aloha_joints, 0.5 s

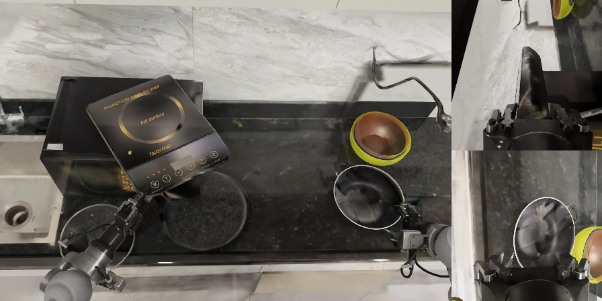R joints -30 -26 -5 100 22 6 -52, 438 -536 167, 53 3 -85, 85 -1 53, 86. L joints 58 -54 -39 -138 34 -2 44, 484 127 279, 84 -55 -2, -2 1 -100, 51. Camera 3 -1 1250, 53 -6 -85, -3 -100 5
[1.009, -0.945, -0.685, -2.413, 0.588, -0.042, 0.775, 0.58, -0.521, -0.454, -0.096, 1.751, 0.390, 0.100, -0.911, 0.98]

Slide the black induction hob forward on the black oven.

[1.030, -0.958, -0.674, -2.436, 0.608, -0.048, 0.753, 0.37, -0.521, -0.454, -0.096, 1.751, 0.390, 0.100, -0.911, 1.00]
